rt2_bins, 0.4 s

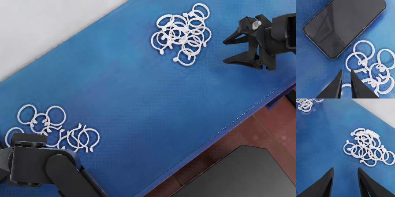R 487 -176 91, 47 60 -64, 79 -61 0, 41. L 556 310 38, 34 18 -93, 76 -63 16, 14. Base. Camera 325 151 885, 21 -15 -97, -57 -82 0

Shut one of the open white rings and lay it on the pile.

0 128 128 128 128 128 128 151 130 128 123 128 129 128 218 128 128 128
